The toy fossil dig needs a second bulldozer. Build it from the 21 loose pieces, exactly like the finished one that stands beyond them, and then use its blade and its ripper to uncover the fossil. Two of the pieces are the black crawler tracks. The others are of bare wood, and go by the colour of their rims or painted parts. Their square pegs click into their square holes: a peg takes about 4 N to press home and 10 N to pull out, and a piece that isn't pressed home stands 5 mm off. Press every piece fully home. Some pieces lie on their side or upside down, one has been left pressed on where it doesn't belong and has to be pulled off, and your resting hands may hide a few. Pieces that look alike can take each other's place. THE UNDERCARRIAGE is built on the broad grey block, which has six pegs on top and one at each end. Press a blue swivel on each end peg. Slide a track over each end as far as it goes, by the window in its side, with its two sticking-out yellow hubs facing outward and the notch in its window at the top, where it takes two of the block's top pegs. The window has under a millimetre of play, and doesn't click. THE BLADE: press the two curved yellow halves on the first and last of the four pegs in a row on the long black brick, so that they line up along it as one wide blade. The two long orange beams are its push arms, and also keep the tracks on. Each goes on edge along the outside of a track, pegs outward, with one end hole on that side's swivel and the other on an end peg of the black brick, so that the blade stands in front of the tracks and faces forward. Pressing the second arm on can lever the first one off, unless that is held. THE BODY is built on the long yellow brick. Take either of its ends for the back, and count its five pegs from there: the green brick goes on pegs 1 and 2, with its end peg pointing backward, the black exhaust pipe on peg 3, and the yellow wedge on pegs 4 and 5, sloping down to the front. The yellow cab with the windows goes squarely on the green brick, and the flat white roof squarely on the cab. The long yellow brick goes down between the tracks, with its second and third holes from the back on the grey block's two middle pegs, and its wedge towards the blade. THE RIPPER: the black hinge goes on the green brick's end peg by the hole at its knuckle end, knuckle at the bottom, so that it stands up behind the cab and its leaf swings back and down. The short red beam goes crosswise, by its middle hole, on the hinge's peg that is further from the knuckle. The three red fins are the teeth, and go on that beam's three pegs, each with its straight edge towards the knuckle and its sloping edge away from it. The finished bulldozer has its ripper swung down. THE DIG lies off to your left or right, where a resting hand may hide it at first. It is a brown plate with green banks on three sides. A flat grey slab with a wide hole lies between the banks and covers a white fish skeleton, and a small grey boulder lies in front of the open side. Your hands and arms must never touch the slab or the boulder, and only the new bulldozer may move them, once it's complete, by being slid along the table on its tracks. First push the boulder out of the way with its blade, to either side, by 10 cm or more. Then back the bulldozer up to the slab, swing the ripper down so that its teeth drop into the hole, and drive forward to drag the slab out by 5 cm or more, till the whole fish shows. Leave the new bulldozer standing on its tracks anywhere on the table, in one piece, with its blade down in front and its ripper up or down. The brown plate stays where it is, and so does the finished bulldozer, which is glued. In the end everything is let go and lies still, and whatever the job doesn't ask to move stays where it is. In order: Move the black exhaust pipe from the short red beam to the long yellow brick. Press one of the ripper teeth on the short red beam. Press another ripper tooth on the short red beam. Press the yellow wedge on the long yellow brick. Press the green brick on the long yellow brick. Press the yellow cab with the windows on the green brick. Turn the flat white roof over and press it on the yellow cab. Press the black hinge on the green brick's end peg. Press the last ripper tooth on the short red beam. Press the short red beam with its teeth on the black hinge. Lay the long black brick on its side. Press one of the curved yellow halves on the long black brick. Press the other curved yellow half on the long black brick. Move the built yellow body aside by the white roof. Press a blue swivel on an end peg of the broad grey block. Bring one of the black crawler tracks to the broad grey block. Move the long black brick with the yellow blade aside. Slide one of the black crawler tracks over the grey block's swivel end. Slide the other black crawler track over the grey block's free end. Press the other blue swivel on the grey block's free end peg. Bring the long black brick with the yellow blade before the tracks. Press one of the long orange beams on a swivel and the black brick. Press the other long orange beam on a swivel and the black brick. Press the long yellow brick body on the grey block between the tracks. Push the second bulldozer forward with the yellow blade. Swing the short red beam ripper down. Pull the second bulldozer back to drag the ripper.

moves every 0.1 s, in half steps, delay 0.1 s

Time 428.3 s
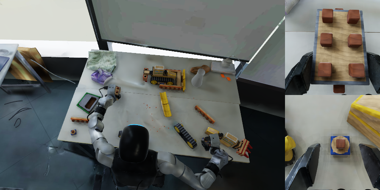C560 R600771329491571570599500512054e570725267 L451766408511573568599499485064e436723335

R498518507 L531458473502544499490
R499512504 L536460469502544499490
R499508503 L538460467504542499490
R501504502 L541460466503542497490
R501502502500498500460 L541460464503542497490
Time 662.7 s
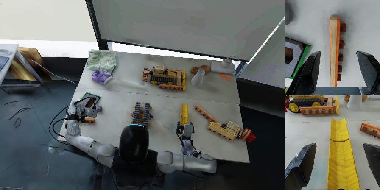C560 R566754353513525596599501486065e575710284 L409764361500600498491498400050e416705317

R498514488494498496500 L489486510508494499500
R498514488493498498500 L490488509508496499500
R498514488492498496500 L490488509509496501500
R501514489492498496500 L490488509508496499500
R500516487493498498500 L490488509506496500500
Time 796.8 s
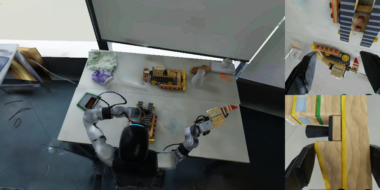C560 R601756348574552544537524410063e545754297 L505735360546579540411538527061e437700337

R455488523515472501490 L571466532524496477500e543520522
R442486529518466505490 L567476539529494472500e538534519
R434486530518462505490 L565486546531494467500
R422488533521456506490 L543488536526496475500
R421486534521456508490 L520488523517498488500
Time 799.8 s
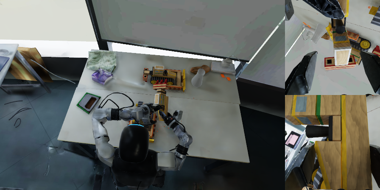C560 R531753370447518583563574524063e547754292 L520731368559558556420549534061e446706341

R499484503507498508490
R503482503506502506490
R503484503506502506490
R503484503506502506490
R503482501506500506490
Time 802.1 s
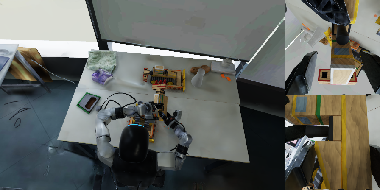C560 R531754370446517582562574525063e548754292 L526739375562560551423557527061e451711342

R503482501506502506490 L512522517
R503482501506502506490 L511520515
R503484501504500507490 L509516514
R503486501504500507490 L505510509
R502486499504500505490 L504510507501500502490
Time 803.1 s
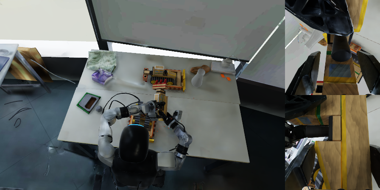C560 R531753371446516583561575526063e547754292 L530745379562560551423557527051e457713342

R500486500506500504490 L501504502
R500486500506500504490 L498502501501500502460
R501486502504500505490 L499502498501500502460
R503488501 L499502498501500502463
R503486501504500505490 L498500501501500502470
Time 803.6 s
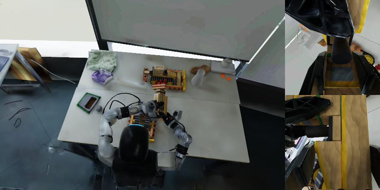C560 R531753371446516582561575526064e547754292 L531745380561560551422557527032e457713342

R503486501506500504490 L498500501501500502470
R503486501504500505490 L498500501501500502470
R503486501504500505490
R502486499504500505490
R502486499504500507490
R503486501504500507490
R503486501506500506490
R503486501504500507490
R503486501506502504490
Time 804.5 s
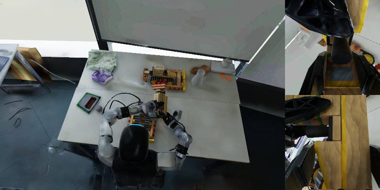C560 R531753371446517582561575526064e547754292 L531745380561560552422556527032e457713342

R503486501504502505490
R503486501504502505490
R502486499504500505490
R503486501506500504490
R503486501506500504490
R503486501506502504490
R503486501506502504490
R503486501504500505490
R503486501504500505490
R503486501504500505490
R503486501504502507490
R503486501504500507490
R500490500504500505519 L501496502
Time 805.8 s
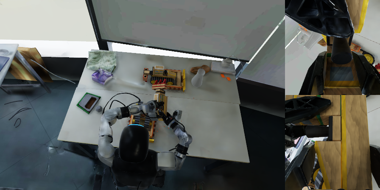C560 R531753371446517582562574526064e547754292 L530745380561560552422556527032e457713342

R498494501501498502519 L503490503501500497490
R494498502500498500516 L505486503503500495490
R493510498495496497500 L509476503506502492490
R494512496493498498500 L509478503504502492490
R499510496 L509480501504502494490
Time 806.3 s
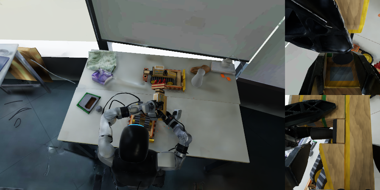C560 R530752371444515582561574528081e548754293 L530745380560560552421556527032e457712342

R506504487 L510482499503502495490
R514498479 L510484499503502495490
R526494462 L510484499503502495490
R535492451 L510484499503502495490
R540488441 L510484499503502495490
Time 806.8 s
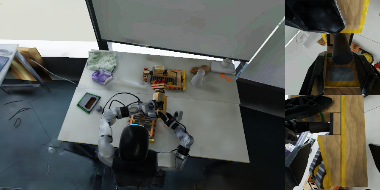C560 R532753367445518581563573526081e549754290 L530745381560560552421556527032e457712342

R540486441 L510484499503502495490
R531488454 L508486499
R531488467 L506490500
R534490474 L504496501
R537492478 L502496499
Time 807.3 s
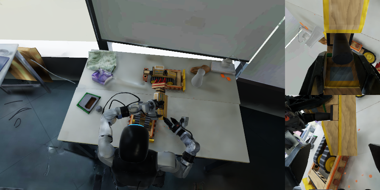C560 R539750358444517581563573528081e553751282 L531743381562559552423557528032e457712342

R534496483
R529498484
R525500486e515486482
R525500486e515486481
R524498490
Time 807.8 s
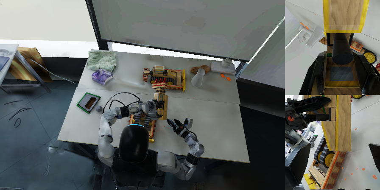C560 R544749355444518581563573528081e557749279 L531743380562558552423557528032e457712342

R522498491
R522500491
R518502492
R517502494
R514502498
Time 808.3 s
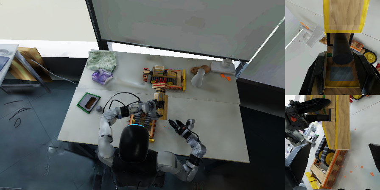C560 R546748353443517580561574529081e558747278 L531743380562558552423557528032e457712342

R514504498
R513504496
R513504496
R513504496
R513504496
R513504496
R514504498
R510502499
R506502498
R504502499
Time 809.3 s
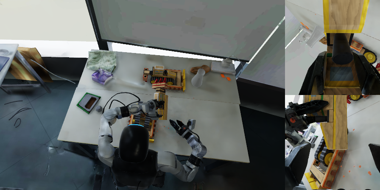C560 R547748353444517581562574527081e558747277 L531743380562558552423557528032e457712342

hold
hold
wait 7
L491500499494500514490
L482500497488500527490
L465500490481500538490
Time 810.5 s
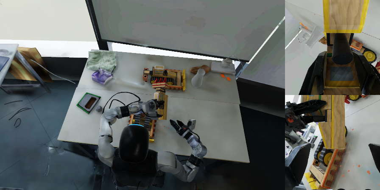C560 R548749353445517581562574526081e559747277 L530742380560561552421554528032e457710342

L450506487477498541490
L434506484477500541490
L424506485477500541490
L419508484477500541490
L427510483478500536490
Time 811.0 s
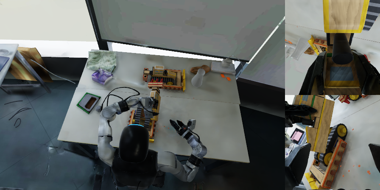C560 R548749353444517581562574526081e559747277 L519740378539581543408532523032e458701342

L445512486483500526490
L453514490485498526490
L457516491487498525490
L462514491486498523490
L466514492488498521490
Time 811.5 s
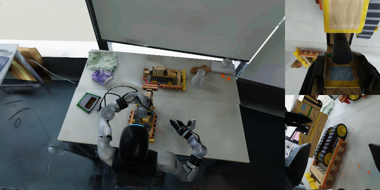C560 R548749353444517581562574526081e559747277 L508741376522591535403516520032e457698341

L478512497492500513490
L482516497492500513490
L484518497492500515490
L484520495489498518490
L482520497490498520490
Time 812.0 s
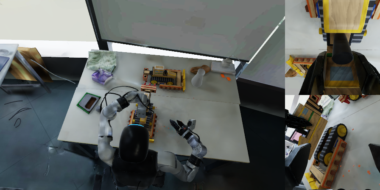C560 R548749353444517581562574526081e559747277 L505743375513594530402507520032e460697341

L482520497491498518490
L483514499494498513490
L485508500496498508490
L489508499497498505490
L491506499
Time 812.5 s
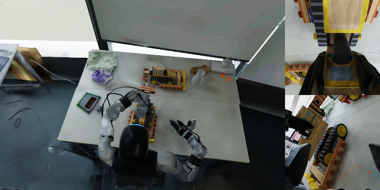C560 R548749353444517581562574526081e559747277 L504744375506596527402501519032e463698341

L491506499
L492506501
L492506501
L492506501
L491506499
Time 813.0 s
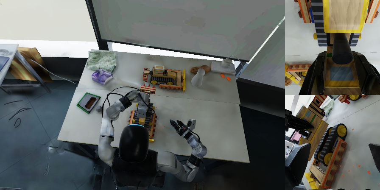C560 R548749353444517581562574526081e559747277 L504744375506596527402501519032e463698341

L491506499
L491506499
L492506501
L492506501
L487514500498498507490
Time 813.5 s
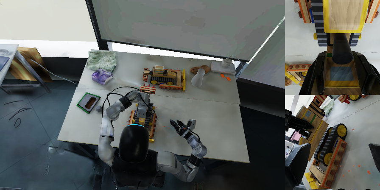C560 R548749353444517581562574526081e559747277 L504744375506596527402501519032e463698341

L484524501501496508490
L485528500501496508490
L485532500500496506490
L488524502500498506490
L489522499
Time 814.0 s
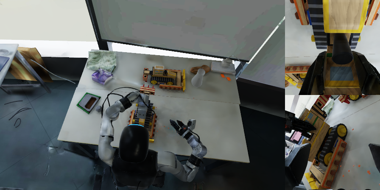C560 R548749353444517581562574526081e559747277 L503747375505596528402500518032e463699341

L488520502497498505490
L489524499
L487526500497498505490
L487524500
L489522499
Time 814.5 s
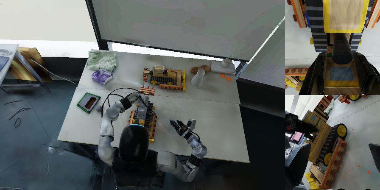C560 R548749353444517581562574526081e559747277 L503750375505596528402500518032e462700342

L489516499
L490514501
L489512499
L489512499
L489512499
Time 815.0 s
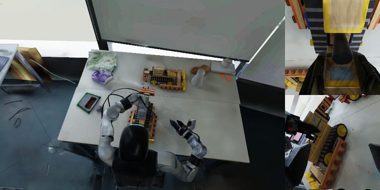C560 R548749353444517581562574526081e559747277 L503751375504596528402499518032e462701342

L487512500
L489512499
L489512499
L489512499
L487512500
L487510500
L492508501
L492506501
L492506501
L492506501
L492506501
L492506501
L492506501
L492506501
L494504500
L496504499
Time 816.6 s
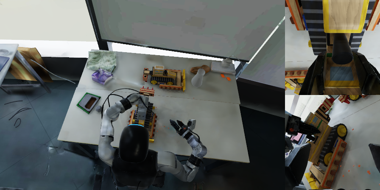C560 R548749353444517581562574526081e559747277 L503752375504596527402499517032e462701342

L496502499
L496502499
hold
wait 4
L500502500503500501490
L502502499504500501490
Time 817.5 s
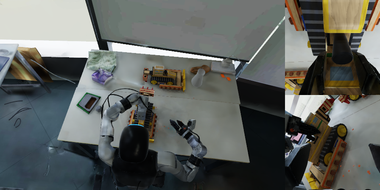C560 R548749353444517581562574526081e559747277 L502752375503596527402498517032e462701342

L504502499
L503504501
L500504500
L500506500
L502506499
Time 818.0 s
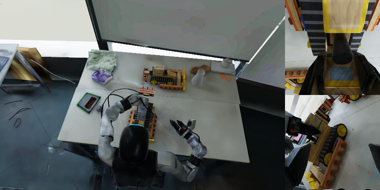C560 R548749353444517581562574526081e559747277 L502752375503596529402498517032e462701342

L504506501
L503506497
L502508493
L498508492
L494506496
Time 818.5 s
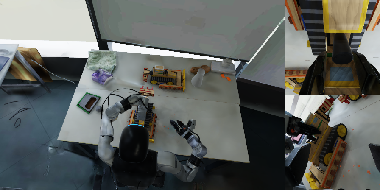C560 R548749353444517581562574526081e559747277 L502752375503595530401498517032e461701342

L497508499
L499508504
L503508501
L504508499
L503510495
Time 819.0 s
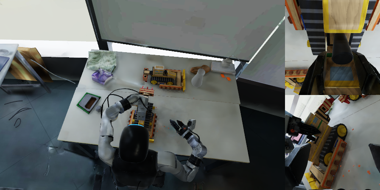C560 R548749353444517581562574526081e559747277 L502752375504596529401498517032e461701342

L500510494497502503490
L500510494
L500510494
L500510494
L499510496
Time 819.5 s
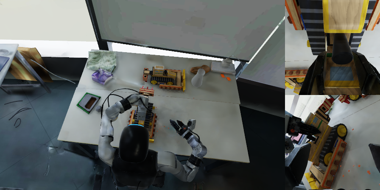C560 R548749353444517581562574526081e559747277 L502752375503596529401498517032e461702342

L499510496
L500510494
L501510496
L501510496
L498510494
L498510494
L500510494
L498510494
L499510496
L496508499492502496490
L490508503487502494490
L489508504482500491490
L490508503483500493490
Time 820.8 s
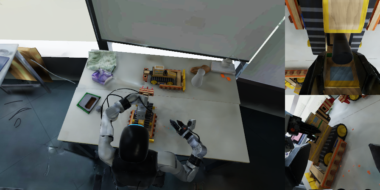C560 R548749353444517581562574526081e559747277 L502752376506596526402502518032e462702342

L494508500489500497490
L494508496494500500490
L498508492
L500508487
L502508487
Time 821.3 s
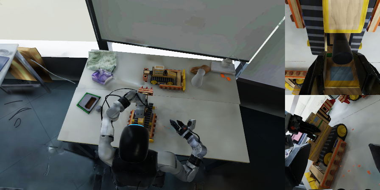C560 R548749353444517581562574526081e559747277 L501753376509597522402505517032e462702342

L504508486
L506508486
L506508486494502500490
L508508485497504503490
L508510485499504504490
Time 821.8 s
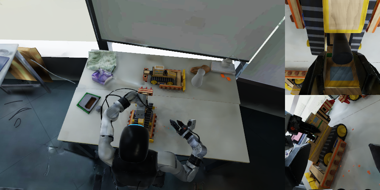C560 R548749353444517581562574526081e559747277 L501752376508597522401504515032e462702342

L508510485502504508490
L508512485505504509490
L506512487507504508490
L503512491507504508490
L500514494501504504490
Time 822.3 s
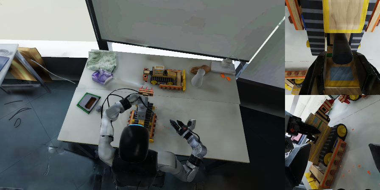C560 R548749353444517581562574526081e559747277 L502752375503596527401498515032e462702342

L498514494
L498514494
L499514492
L499514492
L499514492
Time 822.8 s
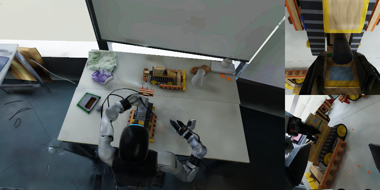C560 R548749353444517581562574526081e559747277 L502752375503596529401498516032e461701342

L500514494
L500514494
L500514494
L499514492
L499514492
L499514492
L500514494
L500514494
L500514494
L500512494
L498510494498504501490
L498510494
L500510494497506499490
L500510494
L500510494497500499490
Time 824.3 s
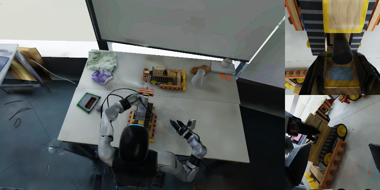C560 R548749353444517581562574526081e559747277 L502752375504596528402499518032e461701342

L500510494497496499490
L501508496497494499490
L503510495498498501490
L503510497498502501490
L503510497496506501490
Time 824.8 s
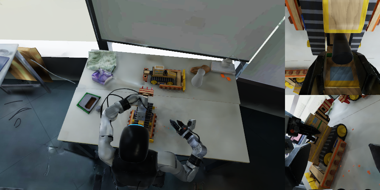C560 R548749353444517581562574526081e559747277 L502752375504596529401499517032e461701342

L505510496496508501490
L504510494496504501490
L504510492497500499490
L503510491498496501490
L503510489498494501490
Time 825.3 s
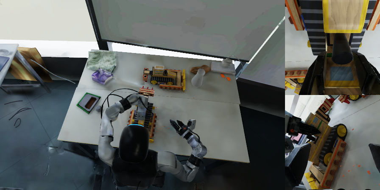C560 R548749353444517581562574526081e559747277 L502753375504596528402499518032e461702342

L502508493499498503490
L505500496499504503490
L503500497499506503490
L503502497499508503490
L499502496498504501490
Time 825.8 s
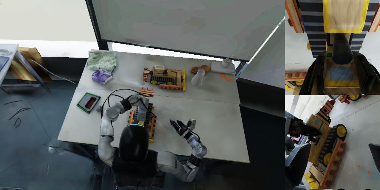C560 R548749353444517581562574526081e559747277 L502754374502596528402497517032e462702342

L497502497497500499490
L499502496
L497502497
L497502497
L497502497
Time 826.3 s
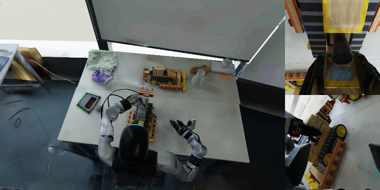C560 R548749353444517581562574526081e559747277 L502754374503596528402498518032e461702342

hold
hold
L499502496
hold
hold
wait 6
